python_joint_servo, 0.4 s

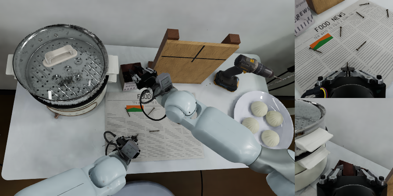R joints -13 75 -39 68 56 -24 19, 689 92 128, 72 42 -55, 53 -85 5, 27. L joints 8 -40 72 -104 -72 20 -24, 430 80 20, 46 -38 -80, -67 -75 -3, 5. Camera 304 196 864, 33 -20 -92, -7 -98 18
right.servo_j([-0.226, 1.315, -0.677, 1.184, 0.981, -0.426, 0.338])
right.gripper.move(0.027)
left.servo_j([0.144, -0.692, 1.251, -1.817, -1.262, 0.347, -0.425])
left.gripper.move(0.005)

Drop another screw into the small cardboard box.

right.servo_j([-0.331, 1.215, -0.594, 1.424, 1.138, -0.421, 0.616])
right.gripper.move(0.029)
left.servo_j([0.179, -0.729, 1.155, -1.930, -1.405, 0.322, -0.781])
left.gripper.move(0.000)
